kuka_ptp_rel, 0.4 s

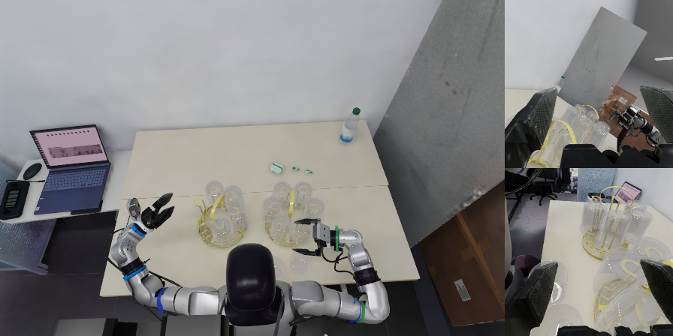R joints 19 -72 -34 -26 61 9 70, 194 -146 216, 22 93 -30, 97 -18 15, 81. L joints -28 71 26 23 -89 58 -66, 288 245 335, 48 -80 37, -82 -26 50, 81. Camera -129 -6 1128, 55 -1 -83, -6 -100 -3

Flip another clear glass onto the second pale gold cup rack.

R: PTP_REL {A1 11.10, A2 7.87, A3 -10.35, A4 0.35, A5 -4.67, A6 1.34, A7 6.63}
R: GRIP(81.8)
L: GRIP(81.8)
